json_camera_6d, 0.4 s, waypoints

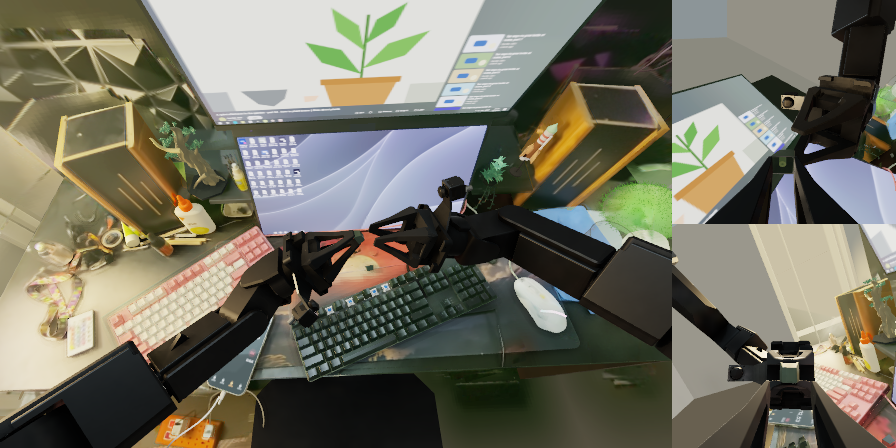R 66 17 461, -98 -5 -21, -14 -60 79, 31. L 22 25 459, 84 -47 -25, 52 62 58, 16. Base. Camera 655, -1 -51 -86
{"right": {"position": [0.066, 0.017, 0.461], "rotation": [0.163, -0.796, -0.583, -0.140, -0.603, 0.785], "gripper": 0.031}, "left": {"position": [0.022, 0.025, 0.459], "rotation": [0.117, 0.623, -0.774, 0.525, 0.622, 0.581], "gripper": 0.016}, "base": [0.000, 0.000, 0.000]}

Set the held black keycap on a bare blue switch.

{"right": {"position": [0.050, 0.014, 0.457], "rotation": [0.164, -0.793, -0.586, -0.137, -0.607, 0.783], "gripper": 0.032}, "left": {"position": [0.022, 0.026, 0.459], "rotation": [0.117, 0.623, -0.774, 0.524, 0.623, 0.581], "gripper": 0.014}, "base": [0.000, 0.000, 0.000]}
